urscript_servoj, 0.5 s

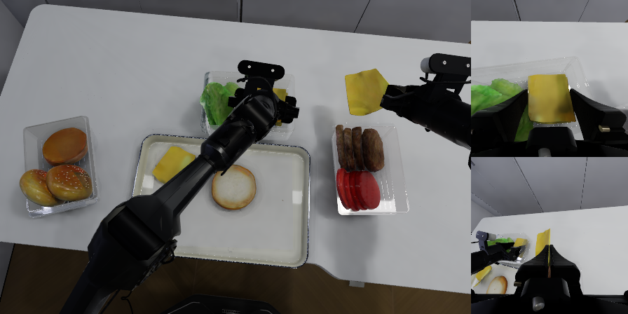R joints -3 106 -89 39 40 -30, 510 -245 185, 67 34 -66, 19 -94 -29, 1. L joints -35 141 -130 14 49 -36, 538 -26 46, 58 -14 -80, -12 -99 9, 77. Camera 156 11 759, 33 3 -95, 11 -99 1
servoj([-0.0468, 1.8542, -1.5530, 0.6840, 0.7040, -0.5207]) # right
rq_move(252) # right
servoj([-0.6120, 2.4534, -2.2710, 0.2458, 0.8469, -0.6326]) # left
rq_move(57) # left

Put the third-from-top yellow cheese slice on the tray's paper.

rq_move(255) # right
servoj([-0.6123, 2.4540, -2.2800, 0.2457, 0.8541, -0.6325]) # left
rq_move(66) # left
